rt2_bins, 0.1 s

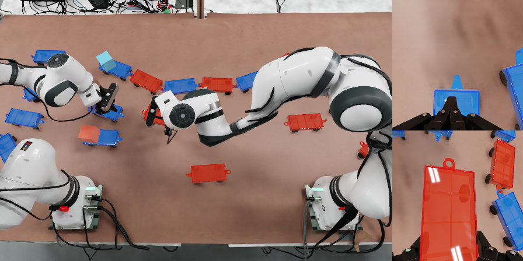R 298 141 130, 39 23 -89, 91 -25 33, 69. L 370 410 59, -6 -20 -98, -94 34 -1, 0. Camera -93 17 1041, 34 1 -94, 0 -100 -1

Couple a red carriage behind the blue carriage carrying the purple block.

0 132 136 127 128 129 132 171 128 128 128 128 128 128 254
